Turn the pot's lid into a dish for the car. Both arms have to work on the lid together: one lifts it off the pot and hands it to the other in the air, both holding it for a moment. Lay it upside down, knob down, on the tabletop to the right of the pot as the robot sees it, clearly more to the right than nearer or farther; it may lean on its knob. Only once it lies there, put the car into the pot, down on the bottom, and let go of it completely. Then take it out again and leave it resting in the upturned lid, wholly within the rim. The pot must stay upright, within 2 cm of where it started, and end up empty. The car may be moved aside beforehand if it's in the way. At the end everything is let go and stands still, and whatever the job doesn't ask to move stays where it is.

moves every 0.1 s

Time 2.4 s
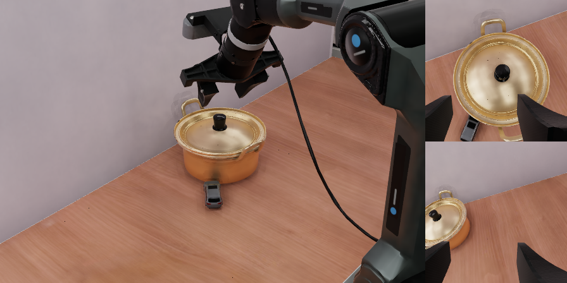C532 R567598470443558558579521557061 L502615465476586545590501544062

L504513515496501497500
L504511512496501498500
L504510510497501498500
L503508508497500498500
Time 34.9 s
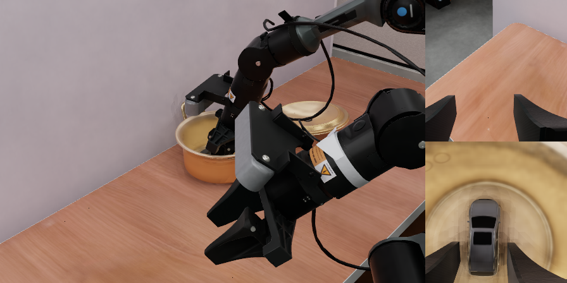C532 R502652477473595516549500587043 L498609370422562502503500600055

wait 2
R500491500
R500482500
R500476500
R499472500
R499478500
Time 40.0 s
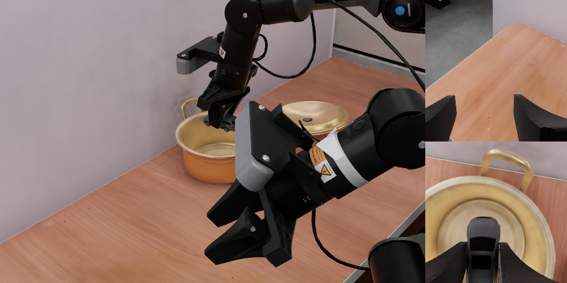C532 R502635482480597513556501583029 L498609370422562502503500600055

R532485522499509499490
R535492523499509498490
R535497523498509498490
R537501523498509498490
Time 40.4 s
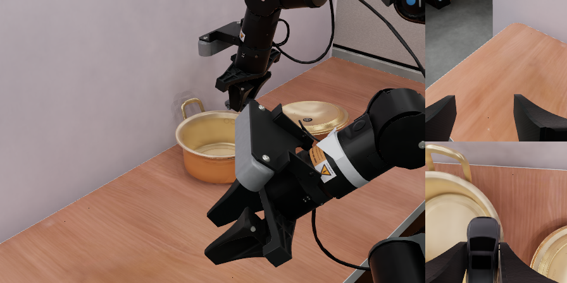C532 R512632491483598514565500576029 L498609370422562502503500600055

R538501522498508498490
R536501521498507498490
R535501522498507498490
R536502522498508498490
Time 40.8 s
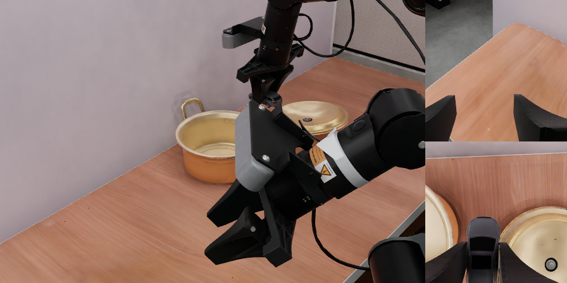C532 R524633500486598513572500570029 L498609370422562502503500600055

R535502521498508497490
R535507520497507496490
R535511520495507495490
R533514519494506495490
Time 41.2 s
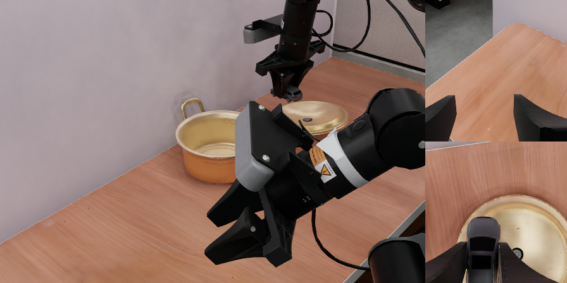C532 R535635507491599511578500563029 L498609370422562502503500600055

R522511512496504496490
R514513508496502496490
R509515505496502497490
R507518504496501497490
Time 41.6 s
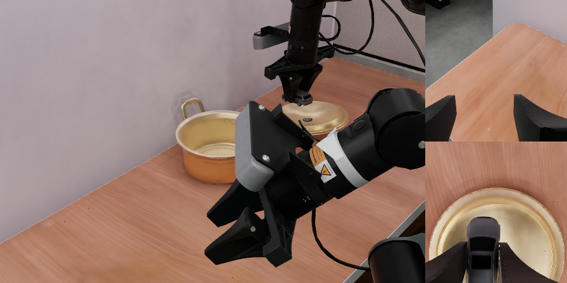C532 R540640510496600507580499560029 L498609370422562502503500600055

R507517503496501497490
R506512503497501497490
R504509502
R502507501
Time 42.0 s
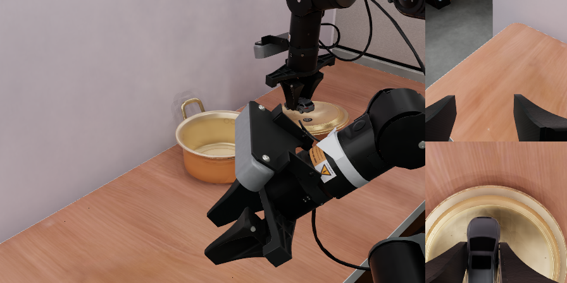C532 R541644511498600504581499559029 L498609370422562502503500600055

R502508501
R502509500
R502511500
R502510500
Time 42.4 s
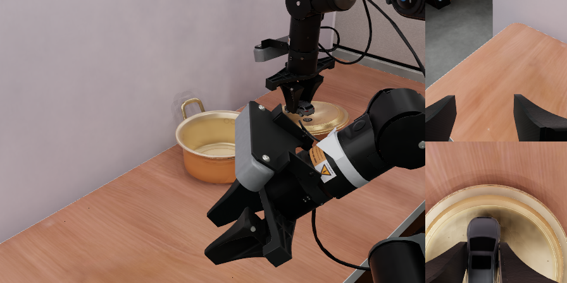C532 R541646511498600503581499559029 L498609370422562502503500600055

R501508501
R501505501
R501504500
R501503500
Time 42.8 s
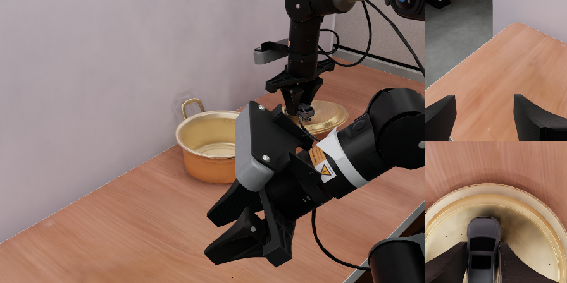C532 R541647511499600503581499559029 L498609370422562502503500600055

R502503501
R502502500
hold
hold
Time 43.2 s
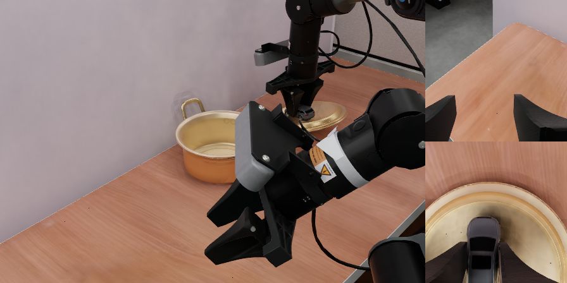C532 R541648511499600503581499559029 L498609370422562502503500600055

hold
hold
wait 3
R500499500500500500514
R500499500500500500509
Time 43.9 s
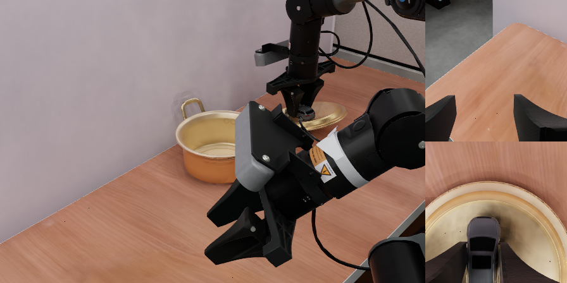C532 R542648511499600503581499559034 L498609370422562502503500600055

R499499500500500500507
R499499500
R500499500
hold
R500486500501500501500
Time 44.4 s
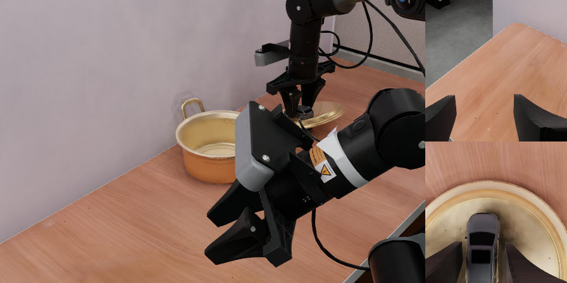C532 R542648511499600503581499559038 L498609370422562502503500600055

R500472500503500502500
R503455495507500505511
R507445490511500508511
R510451486512500509506
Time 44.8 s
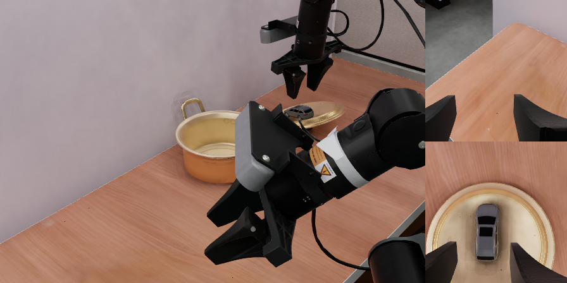C532 R543633509492599512581499559048 L498609370422562502503500600055

R510463487512500508500
R505481492508500505500
R502493497504500503500
hold
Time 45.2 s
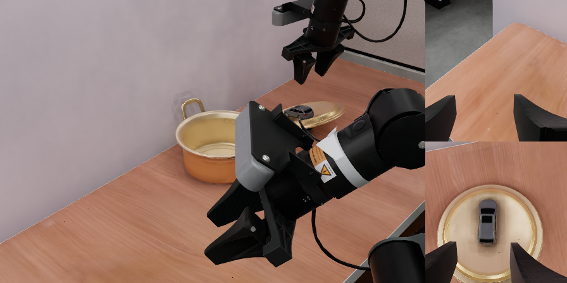C532 R545626507487597520581499559048 L498609370422562502503500600055

hold
hold
hold
hold
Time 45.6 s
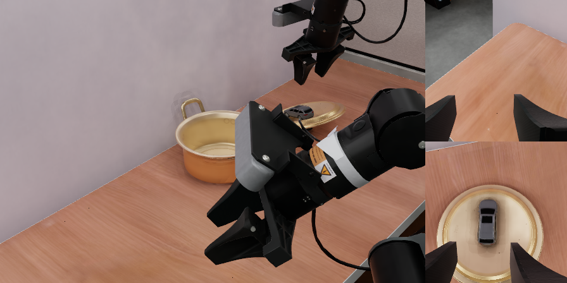C532 R545626507487597520581499559048 L498609370422562502503500600055

hold
hold
hold
hold
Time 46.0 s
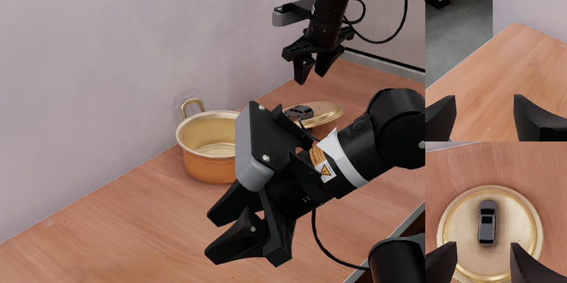C532 R545626507486597521581499559048 L498609370422562502503500600055

hold
hold
hold
hold
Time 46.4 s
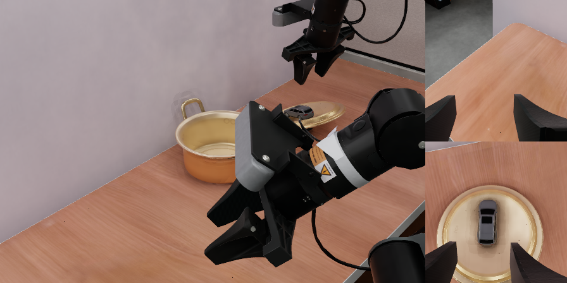C532 R545626507486597521581499559048 L498609370422562502503500600055

hold
hold
hold
hold
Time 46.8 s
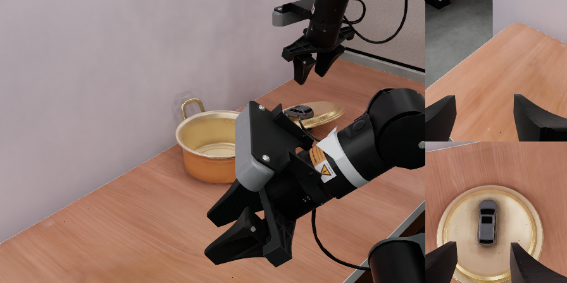C532 R545626507486597521581499559048 L498609370422562502503500600055

done
